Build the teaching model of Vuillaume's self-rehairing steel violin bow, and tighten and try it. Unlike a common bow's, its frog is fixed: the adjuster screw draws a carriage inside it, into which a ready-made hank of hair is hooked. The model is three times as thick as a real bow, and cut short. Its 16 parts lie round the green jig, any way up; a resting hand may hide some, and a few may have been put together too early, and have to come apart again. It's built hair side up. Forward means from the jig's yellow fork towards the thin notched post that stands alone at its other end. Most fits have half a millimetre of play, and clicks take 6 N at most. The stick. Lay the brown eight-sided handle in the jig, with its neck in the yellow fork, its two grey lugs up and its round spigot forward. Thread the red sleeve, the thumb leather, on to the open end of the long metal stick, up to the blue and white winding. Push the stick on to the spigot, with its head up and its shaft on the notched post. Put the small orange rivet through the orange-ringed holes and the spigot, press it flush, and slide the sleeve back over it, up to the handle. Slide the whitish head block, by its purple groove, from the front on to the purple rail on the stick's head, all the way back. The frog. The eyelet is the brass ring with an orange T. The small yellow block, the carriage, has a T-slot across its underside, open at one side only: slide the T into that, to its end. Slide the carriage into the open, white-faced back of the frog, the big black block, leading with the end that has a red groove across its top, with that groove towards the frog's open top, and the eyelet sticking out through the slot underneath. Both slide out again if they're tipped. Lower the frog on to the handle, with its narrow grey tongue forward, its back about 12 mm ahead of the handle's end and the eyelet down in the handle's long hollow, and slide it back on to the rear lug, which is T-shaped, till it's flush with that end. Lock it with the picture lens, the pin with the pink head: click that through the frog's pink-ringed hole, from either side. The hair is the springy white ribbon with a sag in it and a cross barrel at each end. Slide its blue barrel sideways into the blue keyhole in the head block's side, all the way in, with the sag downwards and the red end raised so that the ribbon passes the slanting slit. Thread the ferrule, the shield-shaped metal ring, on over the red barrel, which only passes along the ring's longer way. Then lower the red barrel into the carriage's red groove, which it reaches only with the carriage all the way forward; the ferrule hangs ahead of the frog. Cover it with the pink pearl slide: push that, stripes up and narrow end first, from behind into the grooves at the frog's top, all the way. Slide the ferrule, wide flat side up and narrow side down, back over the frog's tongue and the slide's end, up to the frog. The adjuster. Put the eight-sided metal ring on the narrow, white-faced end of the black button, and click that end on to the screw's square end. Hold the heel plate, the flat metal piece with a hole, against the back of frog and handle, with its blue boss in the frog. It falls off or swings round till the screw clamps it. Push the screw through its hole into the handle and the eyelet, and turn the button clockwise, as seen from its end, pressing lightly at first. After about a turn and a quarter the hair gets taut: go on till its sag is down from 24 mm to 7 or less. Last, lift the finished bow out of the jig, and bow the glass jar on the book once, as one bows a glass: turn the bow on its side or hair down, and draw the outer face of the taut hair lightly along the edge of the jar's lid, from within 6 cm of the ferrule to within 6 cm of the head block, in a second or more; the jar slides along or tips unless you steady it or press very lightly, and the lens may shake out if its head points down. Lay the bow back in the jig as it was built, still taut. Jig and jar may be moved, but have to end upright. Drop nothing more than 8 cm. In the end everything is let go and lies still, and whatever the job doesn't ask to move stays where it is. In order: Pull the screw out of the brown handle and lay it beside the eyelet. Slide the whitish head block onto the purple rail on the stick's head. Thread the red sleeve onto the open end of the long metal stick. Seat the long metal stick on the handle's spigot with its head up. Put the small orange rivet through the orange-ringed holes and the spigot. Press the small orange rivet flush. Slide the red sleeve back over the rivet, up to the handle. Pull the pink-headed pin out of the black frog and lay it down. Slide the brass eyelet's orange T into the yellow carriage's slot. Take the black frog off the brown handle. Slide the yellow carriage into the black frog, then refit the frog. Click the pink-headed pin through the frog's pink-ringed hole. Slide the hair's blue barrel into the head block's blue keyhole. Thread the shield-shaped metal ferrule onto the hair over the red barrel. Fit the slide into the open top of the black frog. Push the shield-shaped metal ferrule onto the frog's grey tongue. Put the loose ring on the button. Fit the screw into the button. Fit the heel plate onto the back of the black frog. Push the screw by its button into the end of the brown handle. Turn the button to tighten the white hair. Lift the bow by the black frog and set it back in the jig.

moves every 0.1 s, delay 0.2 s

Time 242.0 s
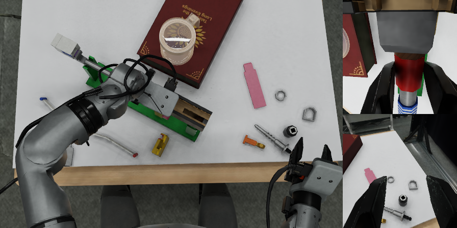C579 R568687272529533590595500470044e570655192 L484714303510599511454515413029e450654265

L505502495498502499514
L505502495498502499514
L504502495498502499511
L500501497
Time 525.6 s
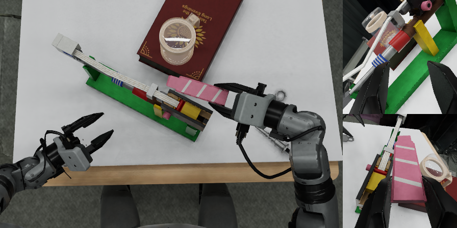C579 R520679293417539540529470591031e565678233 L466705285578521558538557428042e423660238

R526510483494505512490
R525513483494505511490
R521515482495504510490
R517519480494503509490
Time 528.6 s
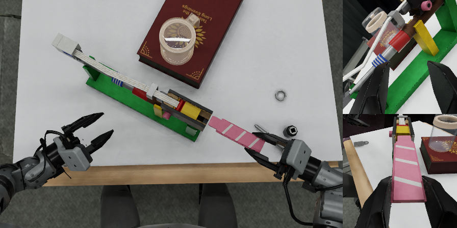C579 R539698274414524546547500588031e564679209 L466705285578521558538557428042e423660238

hold
hold
R500500501498500500490
R499499501
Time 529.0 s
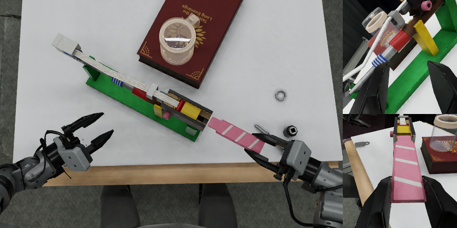C579 R539698273414524545547501588031e564678209 L466705285578521558538557428042e423660238

R499499501496500500490
R498497501497499500490
R495498502
R493498504
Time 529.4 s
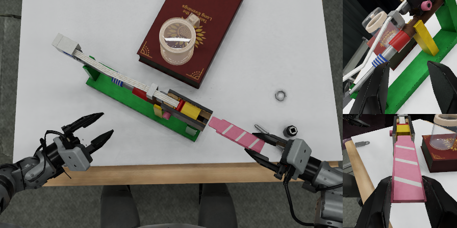C579 R539698274414526545547505588031e565678209 L466705285578521558538557428042e423660238

R494499504
R493499503
R492499504e502498502
R493499503e502498502
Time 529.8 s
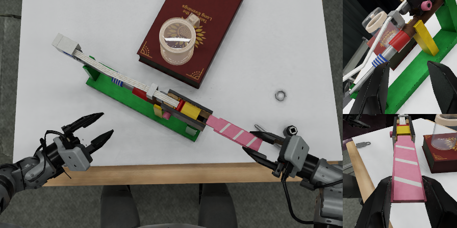C579 R538698275414526544547506588031e565678210 L466705285578521558538557428042e423660238

R496499502
R497498501
R498498501
R498498501
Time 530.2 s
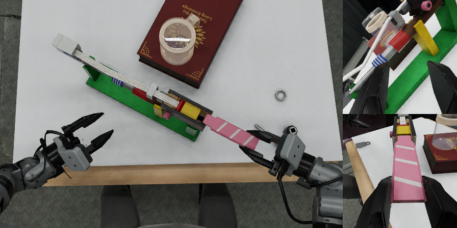C579 R537698275414527544547506588031e566677210 L466705285578521558538557428042e423660238

R499498501
R499498501
R499498501
R499498501
R499498501
R499498501
R499498501
R499498501
R499498501
R499498501
R499499501
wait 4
R499500501
R497500502
R496500502
R495501501
R497502500
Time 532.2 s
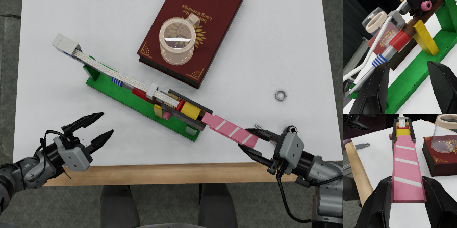C579 R536698276414526544547505588031e566677211 L466705285578521558538557428042e423660238

R498502500
hold
hold
hold
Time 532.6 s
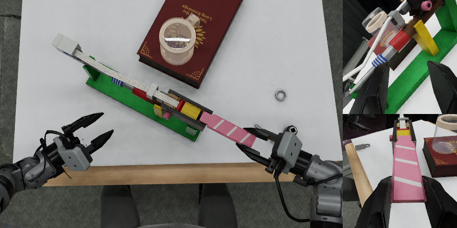C579 R535698276414526544547505588031e565678211 L466705285578521558538557428042e423660238

hold
hold
hold
hold
R500500499
R500501499
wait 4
R499501500
R497501501
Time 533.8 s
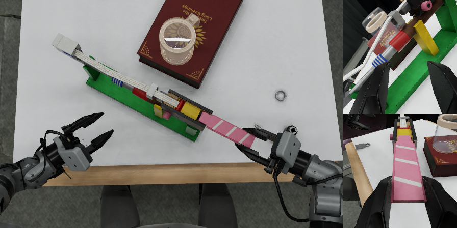C579 R535698276414526544546505588031e565678211 L466705285578521558538557428042e423660238

R496501502
R495500502
R496499502
R497499501
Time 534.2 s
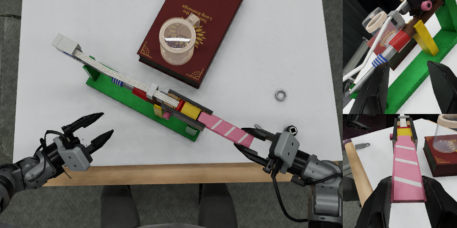C579 R534698276414526544547505588031e565678211 L466705285578521558538557428042e423660238

hold
hold
hold
R498499501
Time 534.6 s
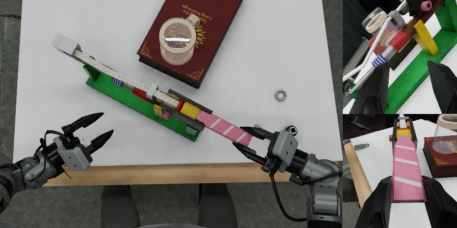C579 R533698277414526544547505588031e565678211 L466705285578521558538557428042e423660238

R497499501
R498499501
hold
hold
hold
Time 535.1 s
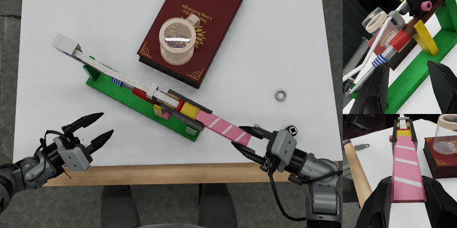C579 R533698277414526544547505588031e565678211 L466705285578521558538557428042e423660238

R497499501
R495499503
R493499504
R494499503
R494499503
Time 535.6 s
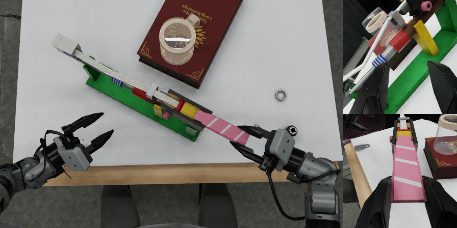C579 R531698278414526544547505588031e565679212 L466705285578521558538557428042e423660238

R493499503
R492499504
R494499503
R494499503
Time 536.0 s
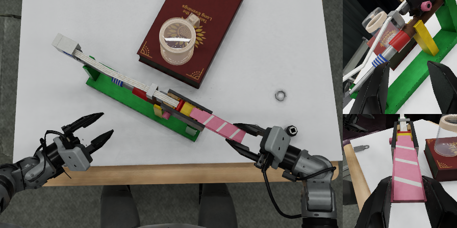C579 R529698279414527544547505588031e564679213 L466705285578521558538557428042e423660238

R493499503
R492499504
R494499503
R494499503
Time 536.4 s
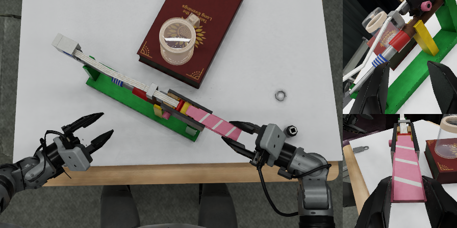C579 R527698280414527544547505588031e564680214 L466705285578521558538557428042e423660238

R493499504
R491499504
R493499503
R494499503
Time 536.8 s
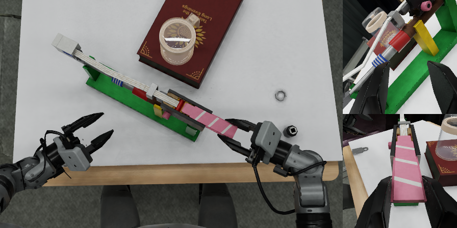C579 R525698281414527544547505588031e563680215 L466705285578521558538557428042e423660238

R493499503
R492499504
R493499503
R496499502
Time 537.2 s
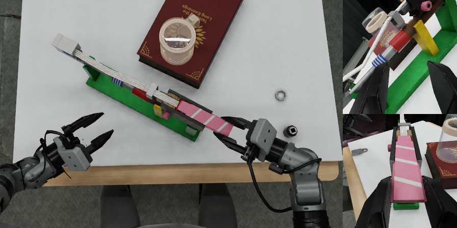C579 R523698282414527544547505588031e563681216 L466705285578521558538557428042e423660238

R498499501
hold
hold
R499499500500500500514
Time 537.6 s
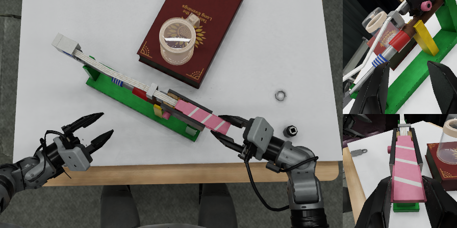C579 R522698283414527544547505588031e563681216 L466705285578521558538557428042e423660238

R499499500500500500514
R499499500500500500512
hold
hold
hold
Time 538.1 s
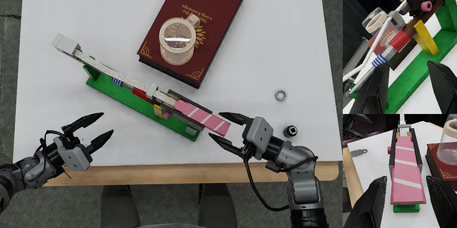C579 R522698283414527544547505588044e563681216 L466705285578521558538557428042e423660238

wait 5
R507498496
R513496493
R512495495
R511494496
R512495495
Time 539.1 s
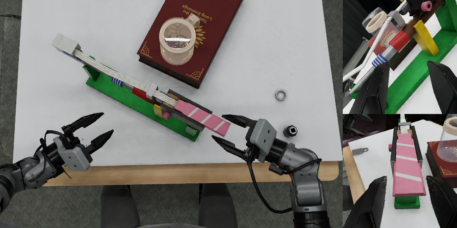C579 R524697281414527544547506588044e564680215 L466705285578521558538557428042e423660238

R513496495
R510496497
R509499497501500500460
R509503497500501500460
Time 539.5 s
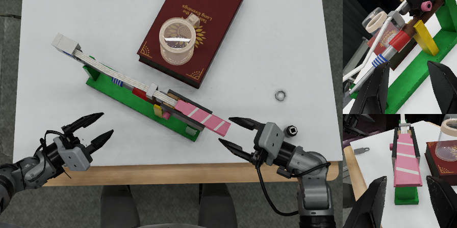C579 R527696280414527544546505588044e565679214 L466705285578521558538557428042e423660238

R510504497500501500470
R510505496499500500488
R507507493
R507503497
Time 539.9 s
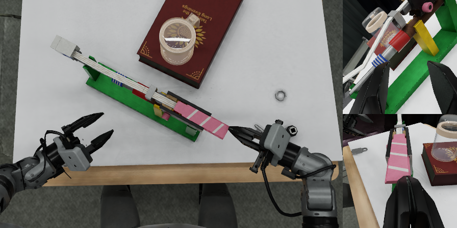C579 R529696279414526543546505589000e565679213 L466705285578521558538557428042e423660238

R505501499
R504501500
R504501500
R504501500
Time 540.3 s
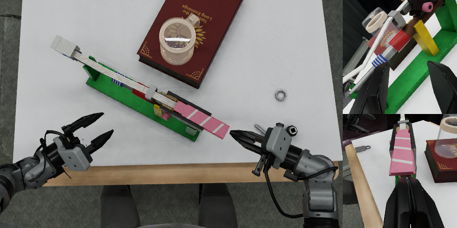C579 R530697278414526543546505589000e565679213 L466705285578521558538557428042e423660238

R503501500
R503500500
R503500500
R503500500
R503500500
R503500500
R503500500
R502501500
hold
